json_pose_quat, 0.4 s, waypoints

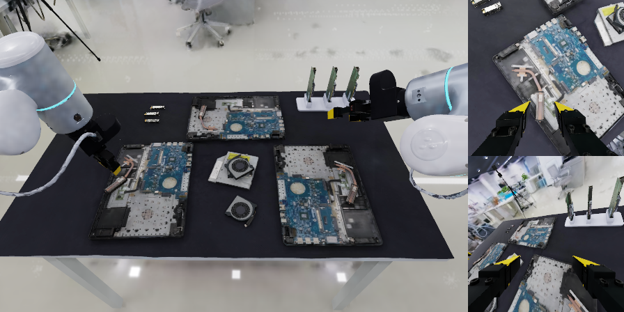R 686 -293 179, 56 50 -66, 30 -86 -41, 85. L 618 359 90, 7 -10 -99, -62 -79 4, 37. Camera 110 11 679, 67 0 -74, -4 -100 -3
{"right": {"position": [0.686, -0.293, 0.179], "rotation": [0.250, -0.908, -0.072, -0.327], "gripper": 0.085}, "left": {"position": [0.618, 0.359, 0.090], "rotation": [0.036, 0.944, -0.325, 0.052], "gripper": 0.037}}

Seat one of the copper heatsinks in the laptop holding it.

{"left": {"position": [0.619, 0.360, 0.080], "rotation": [-0.010, 0.933, -0.361, 0.001]}}
